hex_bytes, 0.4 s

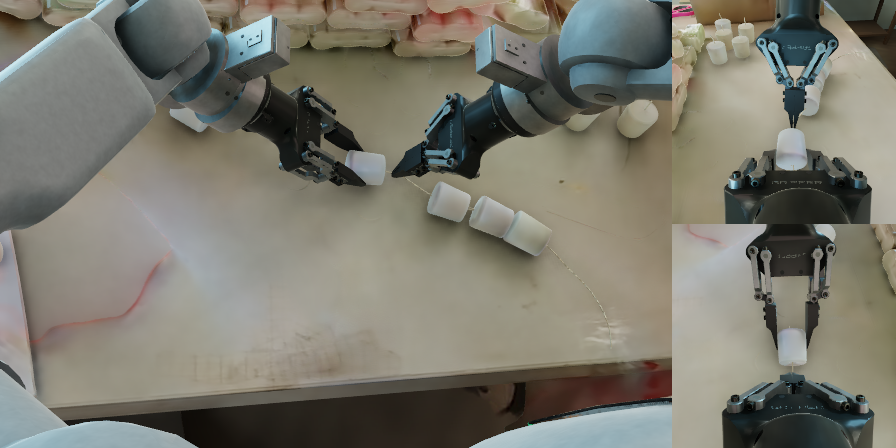R 202 832 466, -46 89 2, 4 0 100, 0. L 159 831 470, 75 66 0, 0 0 -100, 37. Camera 861, 14 89 43, 99 -16 0

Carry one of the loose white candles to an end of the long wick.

7E77FB817800800800FFF81E7F884C7CA80582EBD3
